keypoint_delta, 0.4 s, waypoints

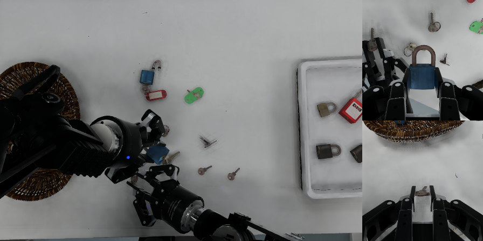R -113 668 -50, -75 55 37, 43 -1 90, 23. L -65 584 11, 34 94 -6, 58 -16 80, 35. Camera 703, -2 99 12, 100 2 0

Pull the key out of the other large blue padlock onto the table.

R498511503492501481507502513 L500500500480505472520494529
